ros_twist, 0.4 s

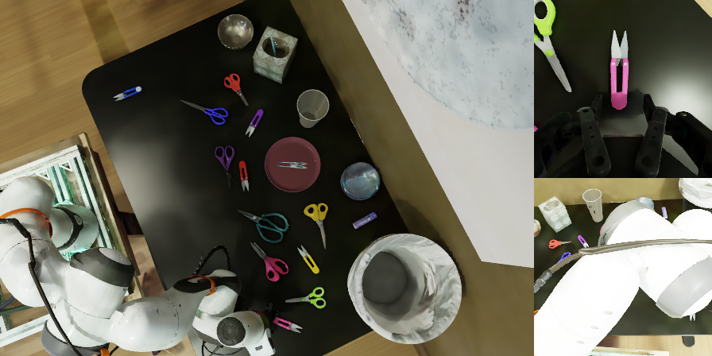R 461 -503 22, 24 -23 -94, -68 -73 0, 57. Camera 559 -240 1414, 4 12 -99, 93 -37 -1

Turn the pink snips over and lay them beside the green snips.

twist: {linear: {x: 0.001, y: 0.000, z: 0.001}, angular: {x: 0.00, y: 0.00, z: 0.00}}
gripper: {position: 0.056}
